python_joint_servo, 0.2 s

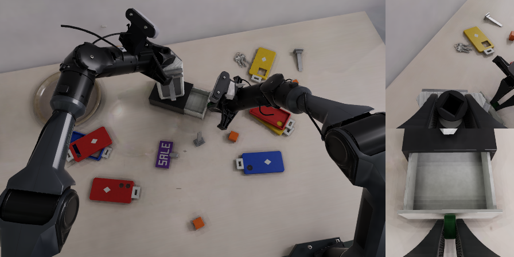R joints 0 129 -79 63 34 -102, 472 -126 24, 34 55 -76, 85 -52 0, 10. L joints -20 137 -127 -47 50 61, 539 -14 210, 39 -71 -59, -88 -48 -1, 24. Camera 116 11 764, 37 -8 -92, -21 -98 0
right.servo_j([-0.002, 2.259, -1.371, 1.106, 0.590, -1.780])
right.gripper.move(0.010)
left.servo_j([-0.351, 2.397, -2.211, -0.819, 0.881, 1.067])
left.gripper.move(0.024)

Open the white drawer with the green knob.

right.servo_j([-0.032, 2.240, -1.331, 1.113, 0.605, -1.816])
right.gripper.move(0.000)
left.gripper.move(0.000)
